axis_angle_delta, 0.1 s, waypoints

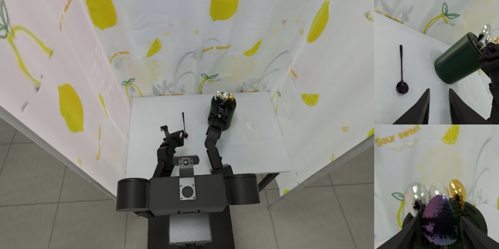R 512 -214 232, 93 -37 8, -36 -92 -12, 50. L 384 21 199, 82 -46 -35, -18 -77 61, 23. Camera -198 -1 1287, 50 -1 -87, -5 -100 -2

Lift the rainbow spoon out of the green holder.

right rotation: 0.18 -0.98 -0.07 0.3; gripper: 4.8
left position: 0.0 0.0 0.0; rotation: -0.24 0.75 0.62 0.4; gripper: 2.4
